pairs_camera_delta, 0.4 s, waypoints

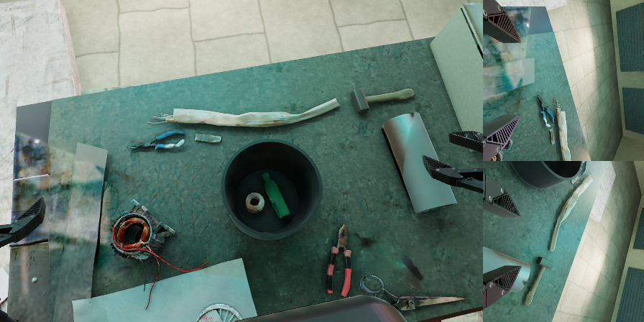R 411 -26 675, -44 -37 82, 78 -61 15, 74. L -441 60 656, 22 -54 81, 96 25 -10, 103. Camera 870, 0 -33 -94

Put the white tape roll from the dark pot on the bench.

R: position x=-39 y=+12 z=-13 rotation rx=-6.2 ry=+9.0 rz=-26.1 grip=-2
